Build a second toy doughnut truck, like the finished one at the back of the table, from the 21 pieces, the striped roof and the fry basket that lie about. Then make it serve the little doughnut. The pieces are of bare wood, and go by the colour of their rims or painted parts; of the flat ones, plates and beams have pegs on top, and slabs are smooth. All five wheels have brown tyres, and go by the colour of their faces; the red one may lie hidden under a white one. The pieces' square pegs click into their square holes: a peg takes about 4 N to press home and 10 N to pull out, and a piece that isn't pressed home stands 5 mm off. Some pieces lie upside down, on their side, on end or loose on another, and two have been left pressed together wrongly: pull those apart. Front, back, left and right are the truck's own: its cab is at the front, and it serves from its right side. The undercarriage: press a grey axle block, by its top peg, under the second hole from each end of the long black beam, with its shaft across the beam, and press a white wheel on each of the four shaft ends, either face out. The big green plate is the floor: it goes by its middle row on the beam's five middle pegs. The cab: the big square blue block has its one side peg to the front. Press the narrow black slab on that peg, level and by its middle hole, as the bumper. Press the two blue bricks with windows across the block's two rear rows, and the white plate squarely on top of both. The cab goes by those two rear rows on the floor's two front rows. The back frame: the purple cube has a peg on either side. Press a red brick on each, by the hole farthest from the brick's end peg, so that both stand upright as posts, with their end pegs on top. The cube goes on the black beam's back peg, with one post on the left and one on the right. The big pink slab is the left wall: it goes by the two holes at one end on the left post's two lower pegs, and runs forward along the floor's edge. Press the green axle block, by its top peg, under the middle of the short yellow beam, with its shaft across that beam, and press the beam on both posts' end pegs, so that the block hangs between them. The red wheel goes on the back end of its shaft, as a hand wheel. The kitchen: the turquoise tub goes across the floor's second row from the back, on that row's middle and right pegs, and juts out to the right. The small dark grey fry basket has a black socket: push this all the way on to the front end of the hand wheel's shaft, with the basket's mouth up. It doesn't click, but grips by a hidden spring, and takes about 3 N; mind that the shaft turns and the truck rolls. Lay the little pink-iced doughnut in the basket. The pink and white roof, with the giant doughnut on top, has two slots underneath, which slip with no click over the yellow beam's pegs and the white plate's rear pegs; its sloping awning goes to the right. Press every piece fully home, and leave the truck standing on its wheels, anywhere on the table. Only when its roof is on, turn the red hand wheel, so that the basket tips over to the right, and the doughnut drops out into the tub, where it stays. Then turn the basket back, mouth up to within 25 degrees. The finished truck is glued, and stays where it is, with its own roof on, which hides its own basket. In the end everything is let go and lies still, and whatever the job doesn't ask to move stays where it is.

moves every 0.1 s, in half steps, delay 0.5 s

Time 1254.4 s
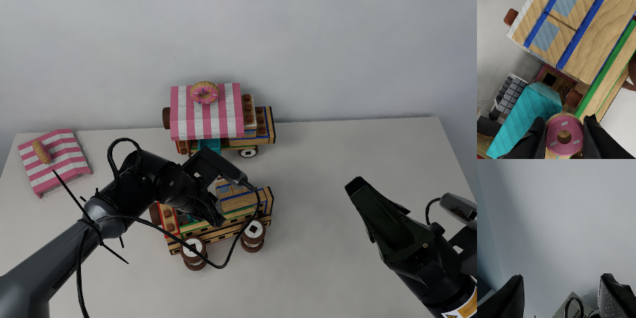C558 R529584291435458563514575564045 L484662321525594524574497433022

L535472446504518498490
L541470436504520498490
L531474452504516498490
L522484455502512500490
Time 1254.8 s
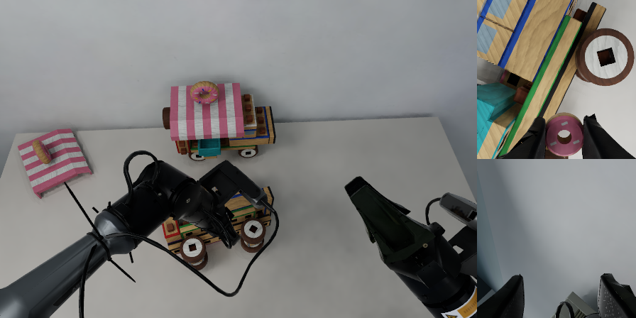C558 R529584291435458563514575564045 L491660313527594521568497426022

L518488461502512500490
L518488461502512500490
L514490465502510498490
L505492474502506498490
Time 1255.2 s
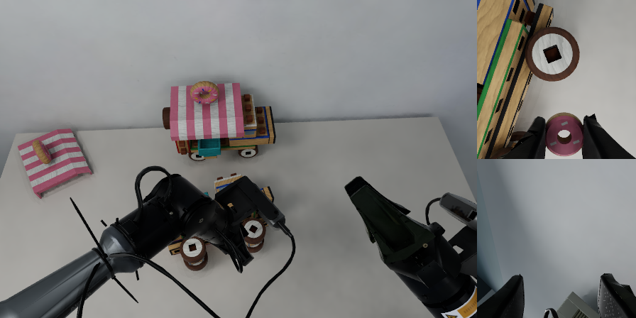C558 R529584291435458563514575564045 L497657305529594519560498420022

L501502484
L498508492
L498512494
L500512498
